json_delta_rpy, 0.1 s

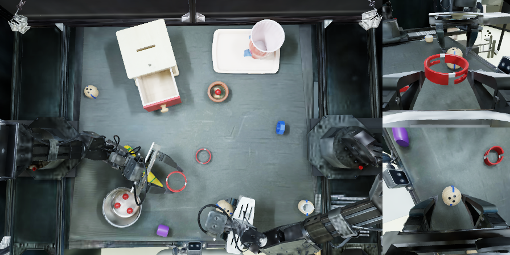R -197 -96 52, 11 36 -92, 95 -30 0, 62. L -95 51 103, -42 -90 -14, -91 42 0, 57. Camera 3 -6 849, 8 1 -100, 0 -100 -1

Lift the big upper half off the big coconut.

{"right": {"position": {"x": 0.0, "y": 0.2, "z": 0.3}, "grip": 1.00}, "left": {"grip": 0.26}}
